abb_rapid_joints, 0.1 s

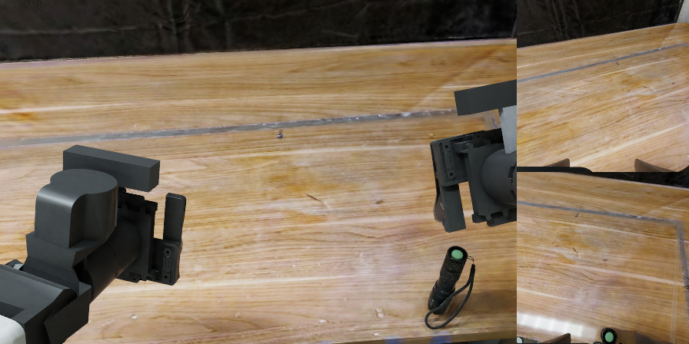R joints -13 74 73 -43 -16 -17, 333 -291 226, 73 11 -67, 17 -99 2, 73. L joints -27 70 52 -9 -6 -3, 343 96 194, 84 -30 -46, -34 -94 0, 74. Camera -118 0 769, 70 -6 -71, -9 -100 -1
T_ROB_R: MoveAbsJ [-12.8,73.8,72.7,-43.4,-15.6,-16.5], vmax, fine, tool0;
T_ROB_R: g_MoveTo 72.7;
T_ROB_L: MoveAbsJ [-26.9,69.8,51.9,-9.4,-6.2,-2.7], vmax, fine, tool0;
T_ROB_L: g_MoveTo 73.8;

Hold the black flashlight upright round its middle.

T_ROB_R: MoveAbsJ [-15.0,76.2,73.3,-47.3,-20.5,-21.6], vmax, fine, tool0;
T_ROB_L: MoveAbsJ [-30.8,74.3,47.3,-0.6,-7.0,-3.1], vmax, fine, tool0;
